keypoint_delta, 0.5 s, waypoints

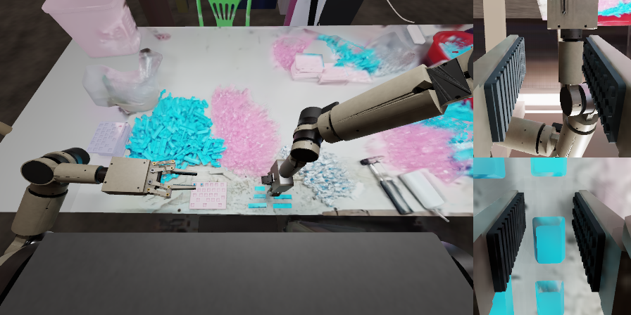R 127 621 150, -6 100 -1, -1 0 100, 25. L -121 404 117, 97 25 1, -1 0 100, 29. Base. Head 0 66. Camera 639, -1 91 41, 100 1 0

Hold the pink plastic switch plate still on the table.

R500459499501500465501501535 L500500500500500505500500496 B500500500 E500500
